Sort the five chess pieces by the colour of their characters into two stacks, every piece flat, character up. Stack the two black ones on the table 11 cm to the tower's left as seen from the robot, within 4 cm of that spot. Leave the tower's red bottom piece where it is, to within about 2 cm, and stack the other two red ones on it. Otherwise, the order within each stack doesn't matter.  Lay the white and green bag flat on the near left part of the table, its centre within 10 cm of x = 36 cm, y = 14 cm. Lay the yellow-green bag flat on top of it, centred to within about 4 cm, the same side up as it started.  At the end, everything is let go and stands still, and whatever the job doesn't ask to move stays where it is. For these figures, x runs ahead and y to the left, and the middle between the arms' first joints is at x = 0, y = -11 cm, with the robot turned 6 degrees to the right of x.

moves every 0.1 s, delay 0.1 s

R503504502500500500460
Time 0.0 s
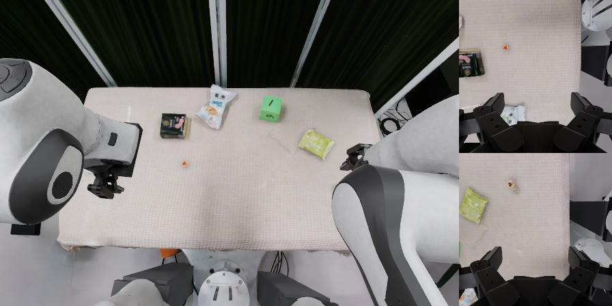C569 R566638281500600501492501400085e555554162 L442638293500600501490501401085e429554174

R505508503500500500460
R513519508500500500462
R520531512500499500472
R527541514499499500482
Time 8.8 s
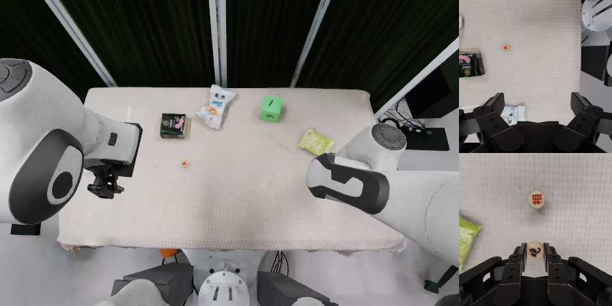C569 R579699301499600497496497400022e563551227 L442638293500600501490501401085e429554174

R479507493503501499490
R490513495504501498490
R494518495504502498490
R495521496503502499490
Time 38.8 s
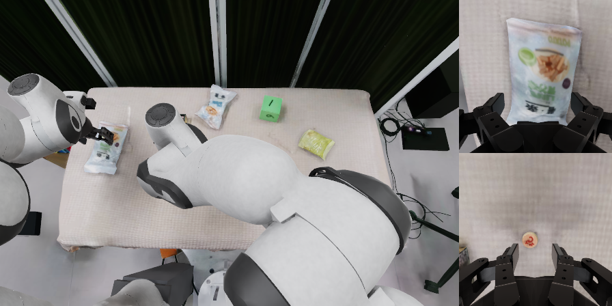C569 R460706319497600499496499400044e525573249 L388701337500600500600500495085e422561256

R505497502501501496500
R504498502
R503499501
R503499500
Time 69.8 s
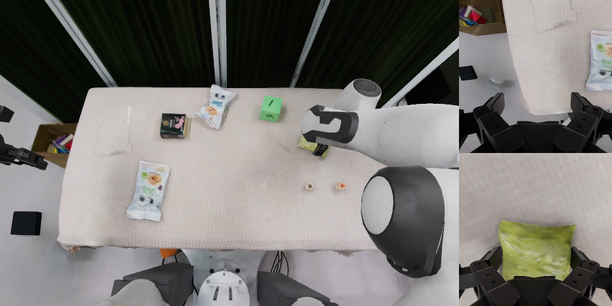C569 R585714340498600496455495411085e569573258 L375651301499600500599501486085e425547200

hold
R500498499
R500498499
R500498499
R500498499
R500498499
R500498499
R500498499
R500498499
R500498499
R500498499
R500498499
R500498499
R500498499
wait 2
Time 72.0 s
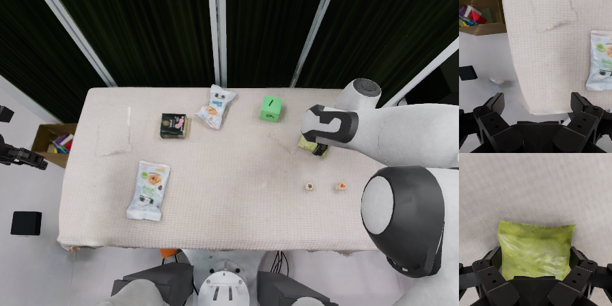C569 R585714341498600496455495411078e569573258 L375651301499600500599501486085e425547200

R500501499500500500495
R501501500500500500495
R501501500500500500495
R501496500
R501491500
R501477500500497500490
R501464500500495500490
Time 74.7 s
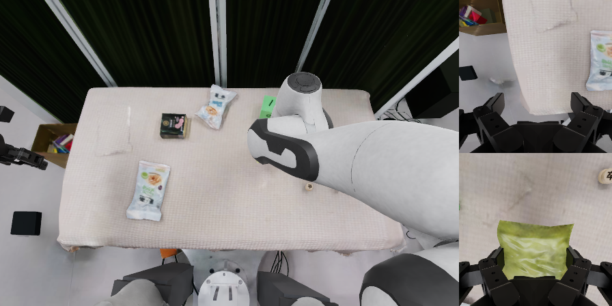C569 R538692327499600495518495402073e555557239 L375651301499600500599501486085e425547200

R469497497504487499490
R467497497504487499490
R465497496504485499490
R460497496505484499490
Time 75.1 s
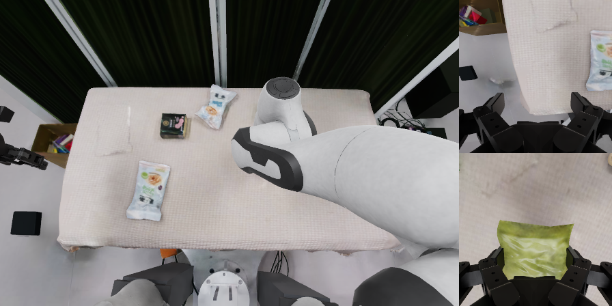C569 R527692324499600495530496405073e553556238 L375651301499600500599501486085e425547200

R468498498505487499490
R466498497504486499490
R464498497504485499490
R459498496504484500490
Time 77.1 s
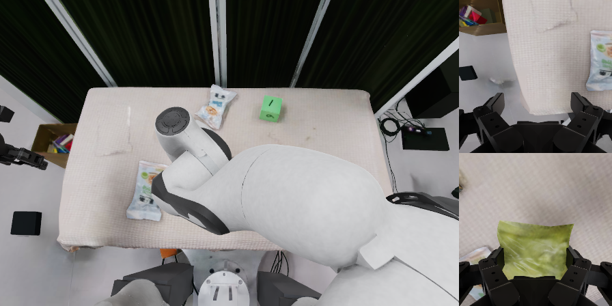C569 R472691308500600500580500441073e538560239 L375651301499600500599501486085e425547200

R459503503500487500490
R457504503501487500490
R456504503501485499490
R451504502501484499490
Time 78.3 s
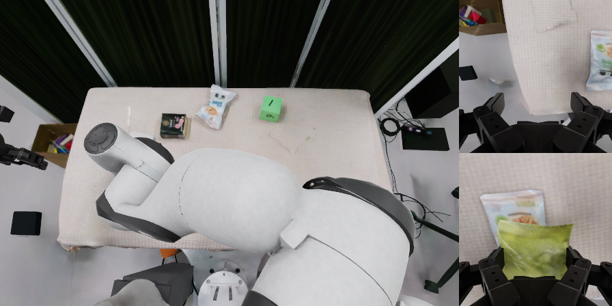C569 R439693299500600500597500475073e525569245 L375651301499600500599501486085e425547200

R482523510500490500490
R485521511501492500490
R487518512502494501490
R489516512502495501490
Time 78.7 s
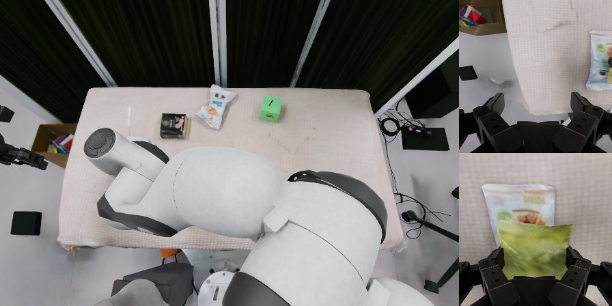C569 R437699299501600498599498484073e523574249 L375651301499600500599501486085e425547200

R489515512502496501490
R489513512502496502490
R489513512503497502490
R489513513503497502490
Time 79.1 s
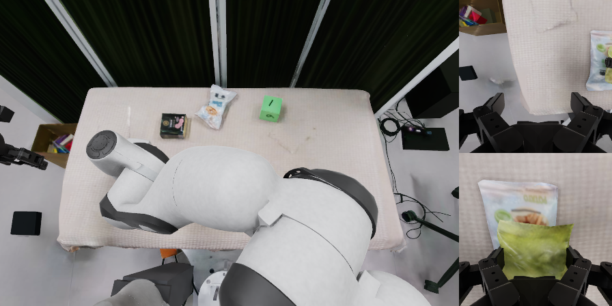C569 R437703299502600497599498486073e522576250 L375651301499600500599501486085e425547200

R490514513503498502490
R490511513503498502490
R490509513503498502490
R489506513503498502490
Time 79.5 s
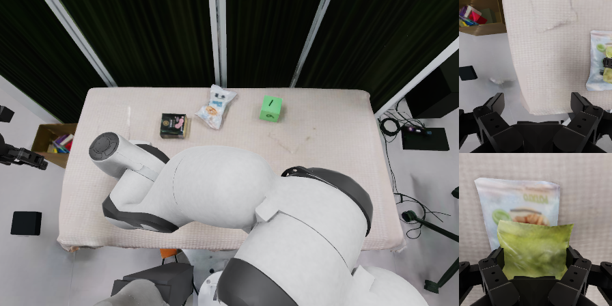C569 R437705298502600497599498487073e521577251 L375651301499600500599501486085e425547200

R489504513504498502490
R489504513504498502490
R490504513504498502490
R492504511502499502490
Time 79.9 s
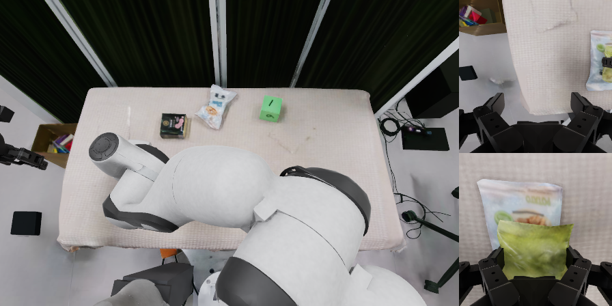C569 R436706300501600498599498488073e521578251 L375651301499600500599501486085e425547200

R494504507
R497503504
R499501502
hold
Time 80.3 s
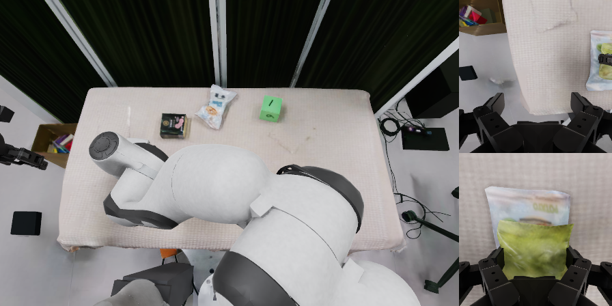C569 R434707302500600500599500488073e520580252 L375651301499600500599501486085e425547200

R501498499
R501498499
R501498499
R501498499
R501498499
R501498499
R501498499
R501498499
R501498499
R501498499
R501498499
R501499498
R501499498
R502500498
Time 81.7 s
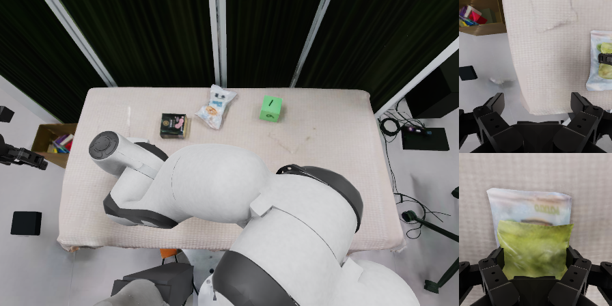C569 R434707302500600500599500488073e520580252 L375651301499600500599501486085e425547200

R502500498
R502500498500500499514
R502500498500500499506
R502499498500500499506
R502499498
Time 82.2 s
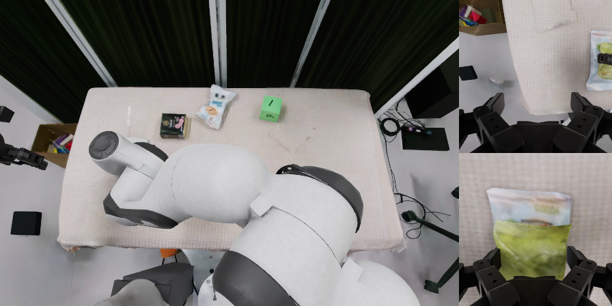C569 R434707302500600500599500488080e520580252 L375651301499600500599501486085e425547200

R501498498500500499506
R501497499500500500506
R501497499500500500505
R501496499
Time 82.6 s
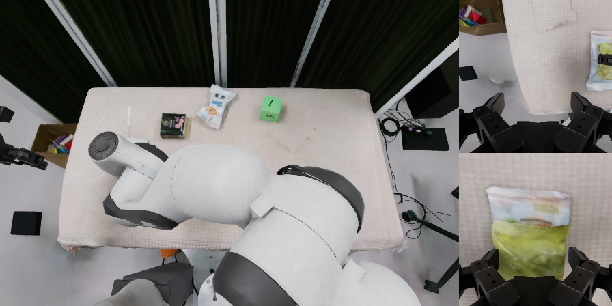C569 R434706302500600500599500489085e520579252 L375651301499600500599501486085e425547200

R501494500
R500491500
R501484500
R501478499
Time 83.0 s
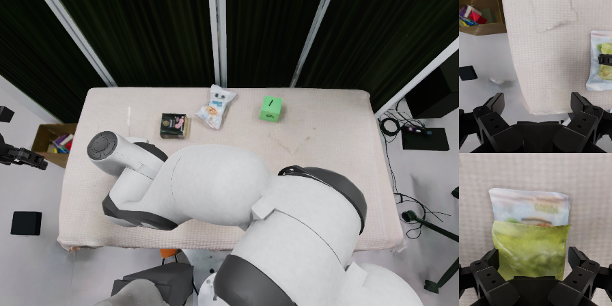C569 R434705302500600501599500489085e521578251 L375651301499600500599501486085e425547200

R502478498
R502481498
R503488497
R503495498497501500500
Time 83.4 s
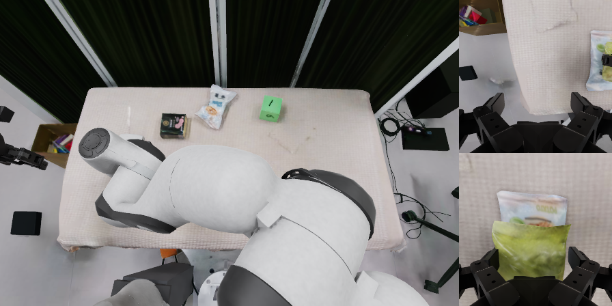C569 R433699302500600502599500489085e521576250 L375651301499600500599501486085e425547200

R503499498497501500500
R503501498497501500500
R502501498497501500500
R502500498497501501500
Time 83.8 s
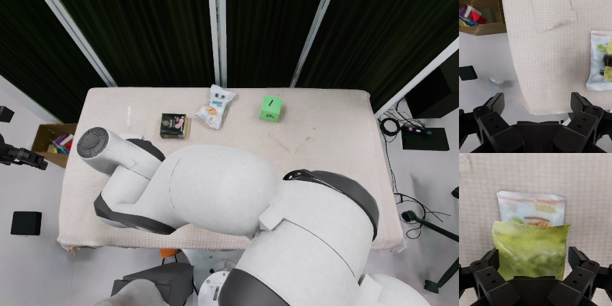C569 R434698302501600502599499489085e522575249 L375651301499600500599501486085e425547200

hold
hold
hold
hold
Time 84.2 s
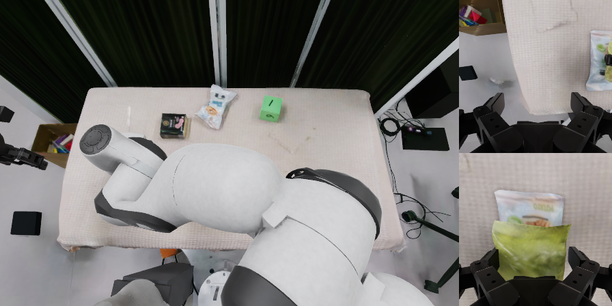C569 R434698302500600500599500488085e523575250 L375651301499600500599501486085e425547200

hold
hold
hold
hold
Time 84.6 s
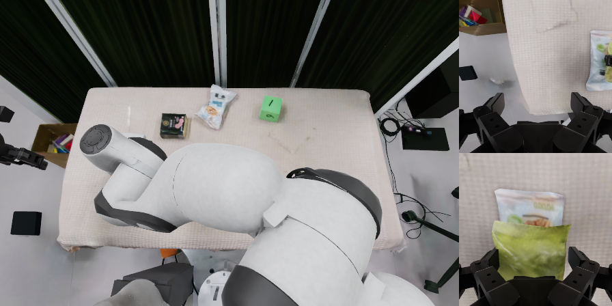C569 R434698302500600500599500489085e523575250 L375651301499600500599501486085e425547200

hold
R500504501
R499507500
R499515500
R498521500
R497521501
R496522503
R495520506
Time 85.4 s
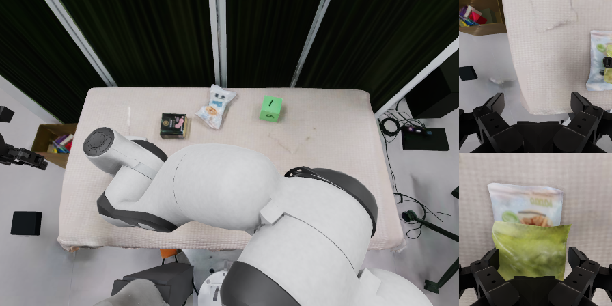C569 R435701300501600498599499489085e522576251 L375651301499600500599501486085e425547200

R494516507503501501500
R493515508503500501500
R492515508504500501500
R492515508504500501500
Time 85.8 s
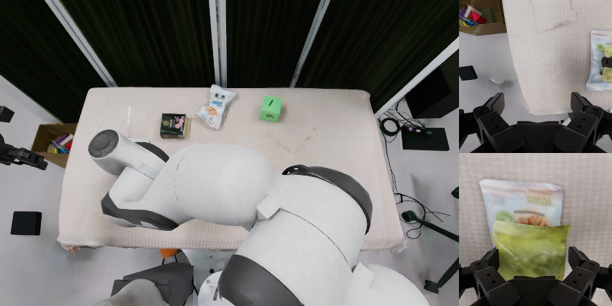C569 R436705299501600496599498488085e522578252 L375651301499600500599501486085e425547200

R491513509504500501500
R491514509504500501500
R491514510504500501500
R491513510505500501500
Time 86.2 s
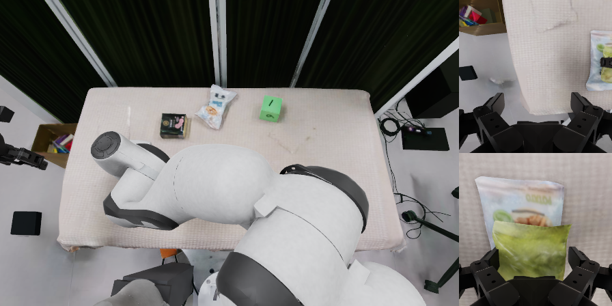C569 R436707299501600496599498488085e521579252 L375651301499600500599501486085e425547200

R491511510505500501500
R491509511505500501500
R491507511505500501500
R491506511505500501500
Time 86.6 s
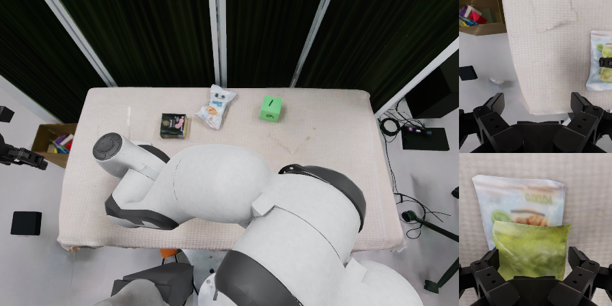C569 R436708299501600496599499488085e521580253 L375651301499600500599501486085e425547200

R492506508504500501500
R494505505
R496504503
R499502502
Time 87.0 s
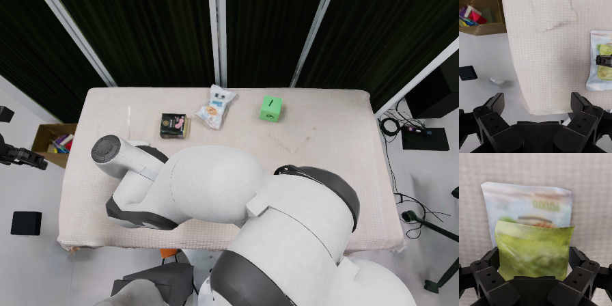C569 R434710301500600500599500489085e519581253 L375651301499600500599501486085e425547200

hold
hold
R501498500
R501498499
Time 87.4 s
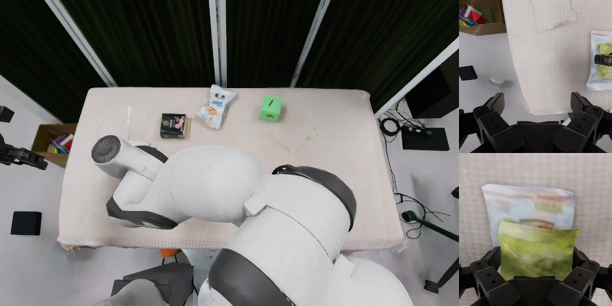C569 R434710302500600500599500489085e519581253 L375651301499600500599501486085e425547200

R501498499
R501498499
R501498499
R501498499
R501498499
R501498499
R501498499
R501498499
R501498499
R501499499
R501499499
R501499499
R501499498
R502500498
R502500498
R502500498
R502500498
R502499498500500502500
R502498499500500505500
R501496500500500509500
R501495500501500512500
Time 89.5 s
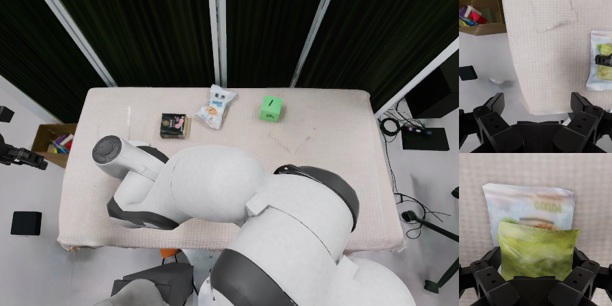C569 R434710301498600500599502488085e520581253 L375651301499600500599501486085e425547200

R501494500501500513500
R502493499501499513500
R502493498501499514500
R502492498501498514500
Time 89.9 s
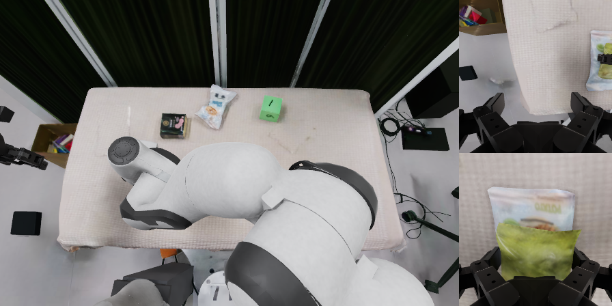C569 R434708302486599502598514487085e524578254 L375651301499600500599501486085e425547200

R503489498501498511500
R503487499500499508500
R503480499500499505500
R502475500500499503500
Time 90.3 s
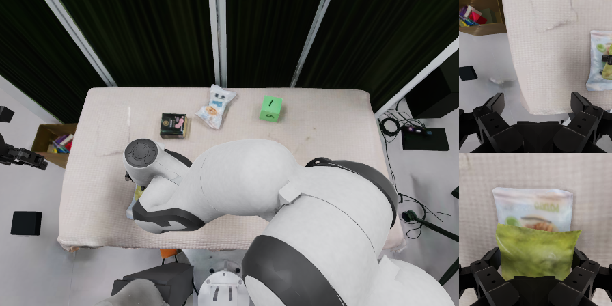C569 R435706301477597503596523487085e529576254 L375651301499600500599501486085e425547200

R501476500
R502479500
R503487499
R503494499
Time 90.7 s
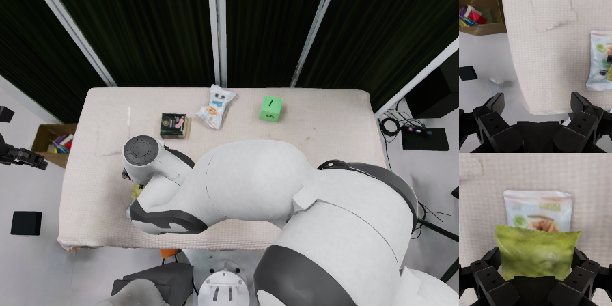C569 R435699301475597505596526487085e531572252 L375651301499600500599501486085e425547200

R502498499
hold
hold
hold
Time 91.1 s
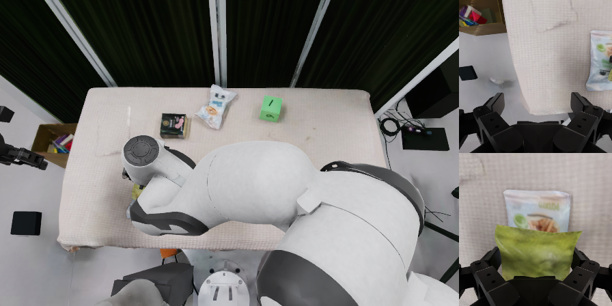C569 R435698301475597505596526488085e532571251 L375651301499600500599501486085e425547200

hold
hold
R499499502
R499499502
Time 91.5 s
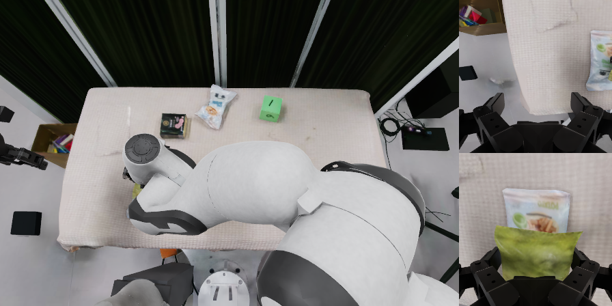C569 R436698301475597503596525488085e532571251 L375651301499600500599501486085e425547200

R499500502
R498500502
R498500501
hold
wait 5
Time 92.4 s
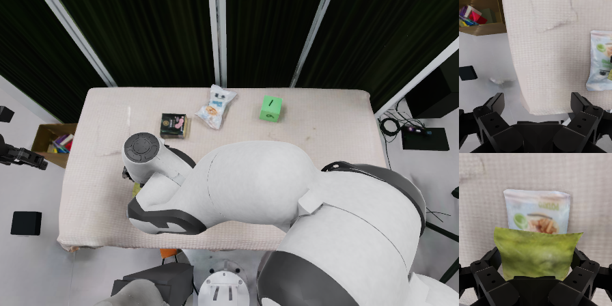C569 R436698301475597503596525488085e532571251 L375651301499600500599501486085e425547200

hold
hold
hold
hold
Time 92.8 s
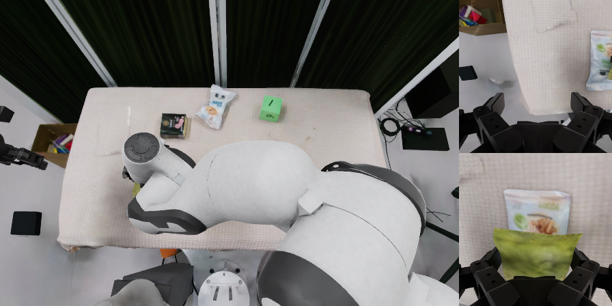C569 R436698301475597503596525488085e532571251 L375651301499600500599501486085e425547200

hold
hold
hold
hold
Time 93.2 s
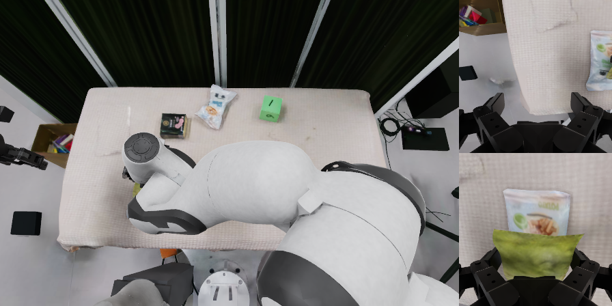C569 R436698301475597503596525488085e532571251 L375651301499600500599501486085e425547200

hold
hold
hold
hold
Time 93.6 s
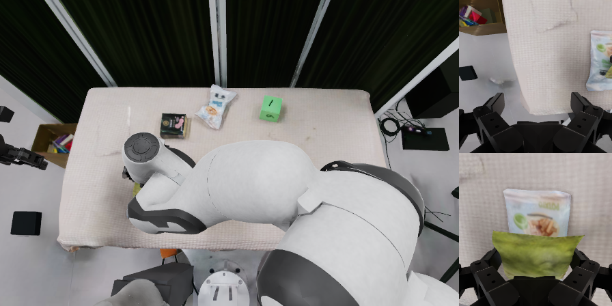C569 R435698301475597503596525488085e532572251 L375651301499600500599501486085e425547200

hold
R499503500500500497500
R498507501499500494500
R496512501499500489500
R495515503499500487500
R495514505500501488500
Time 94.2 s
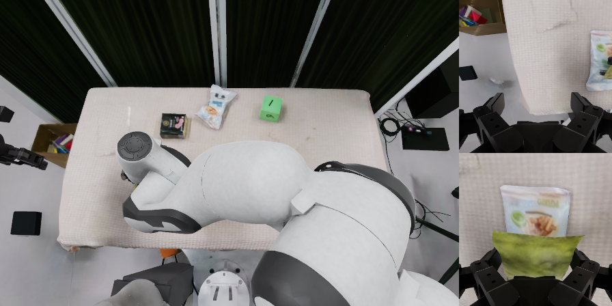C569 R435700300481598500598519489085e530573251 L375651301499600500599501486085e425547200

R496514507501501490500
R498513509501501491500
R501513510502501492500
R501511510502501493500
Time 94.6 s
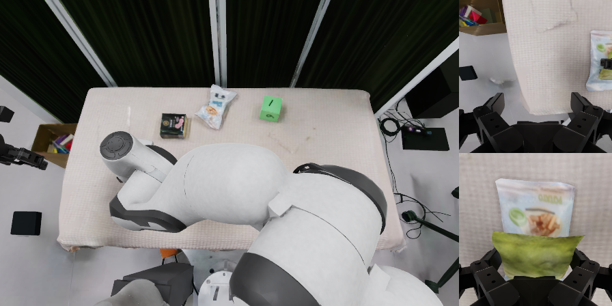C569 R433703299490599498599510489085e525576252 L375651301499600500599501486085e425547200

R501511509503501495500
R501511508503501496500
R502508507503501497500
R503506507503501498500
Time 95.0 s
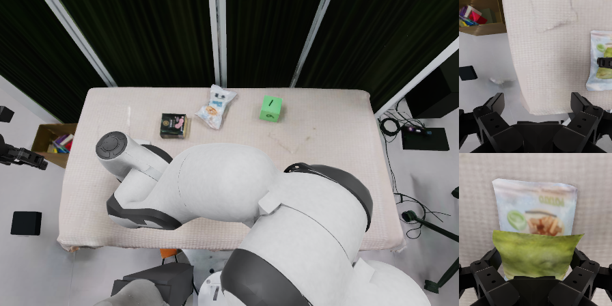C569 R432706300493600497599507490085e522578253 L375651301499600500599501486085e425547200

R504503507503501498500
R504502507503501498500
R504501507503501498500
R504501507503501498500
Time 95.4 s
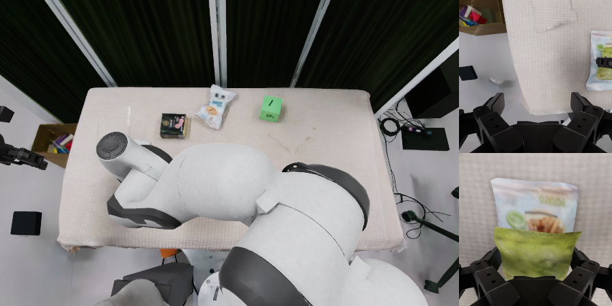C569 R432707300493600497599506489085e522579253 L375651301499600500599501486085e425547200

R503501506503501498500
R502501503
hold
hold
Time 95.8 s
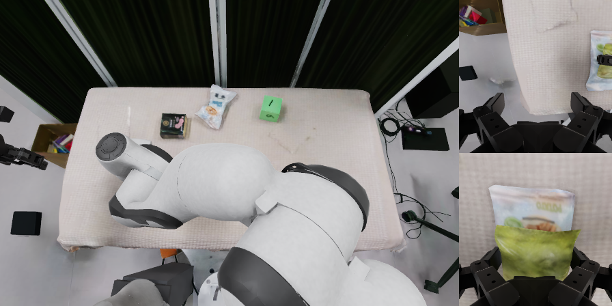C569 R433707302495600500599505489085e522579253 L375651301499600500599501486085e425547200

hold
hold
hold
R500499500500500500494
R500499500500500500494
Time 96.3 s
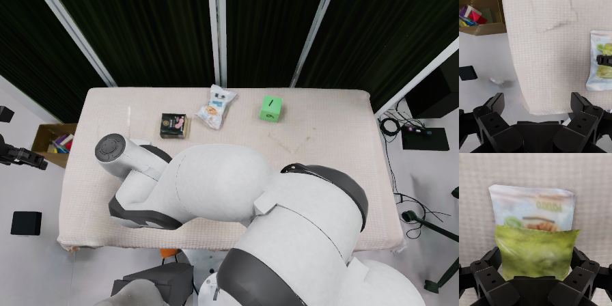C569 R433707301495600500599505489084e521579253 L375651301499600500599501486085e425547200

R500499500500500500495
hold
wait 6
R501500500500500500506
R501500500500500500506
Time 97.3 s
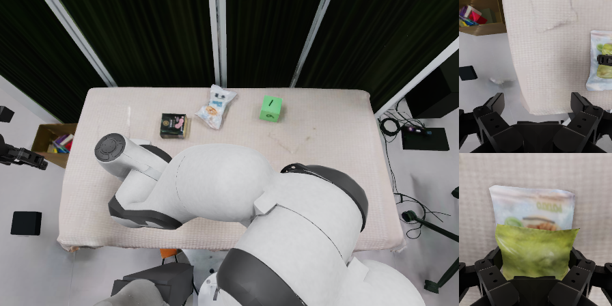C569 R433707302495600500599505489079e521579253 L375651301499600500599501486085e425547200

R501500500500500500505
hold
hold
hold
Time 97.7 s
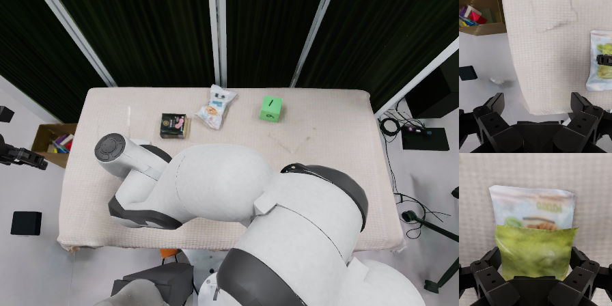C569 R433707302495600500599505489085e521579253 L375651301499600500599501486085e425547200

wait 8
R500500499499500500494
R500500499499500500494
R500499499500500500495
hold
R500499499500500500506
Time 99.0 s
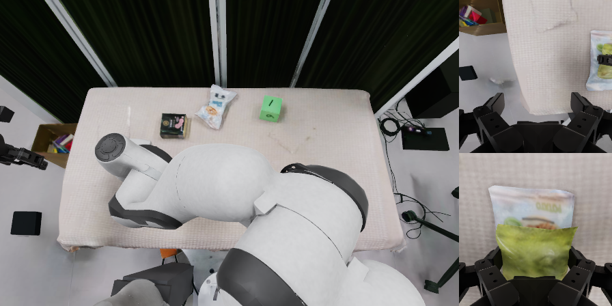C569 R433707302495600500599505489079e521579253 L375651301499600500599501486085e425547200

R500499499500500500506
R500498499500500500506
R500498499
R500498499
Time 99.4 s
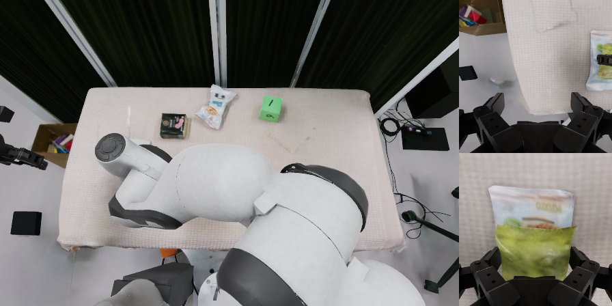C569 R433707302495600500599505489085e521579253 L375651301499600500599501486085e425547200

R500498499
R500498499
R500498499
R500498499
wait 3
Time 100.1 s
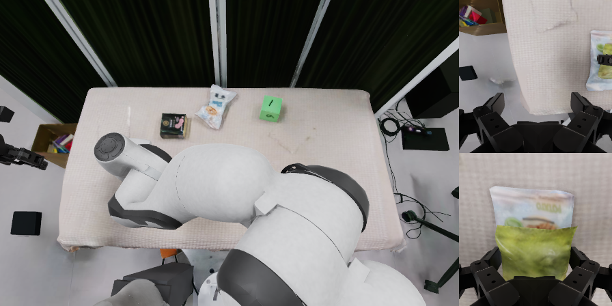C569 R433707302495600500599505489085e521579253 L375651301499600500599501486085e425547200

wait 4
R500500500499500498493
R499500500499500495493
R498500501499500492494
R495500502499500491500
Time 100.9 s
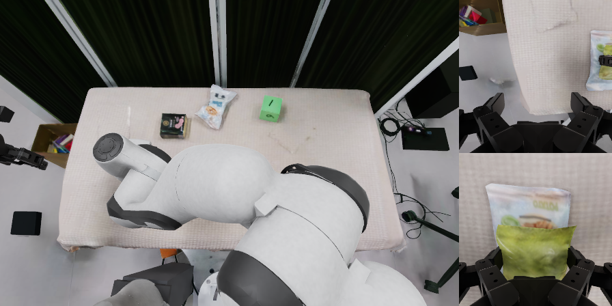C569 R435706301499600499599501489078e521579252 L375651301499600500599501486085e425547200

R493500504500500493507
R492503507500500496507
R494505509501501498507
R495507509
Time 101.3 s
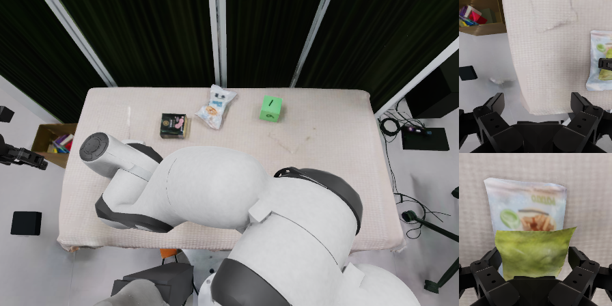C569 R434704299505600498599495489085e520579251 L375651301499600500599501486085e425547200

R495508509
R495508508
R494508508
R494507507
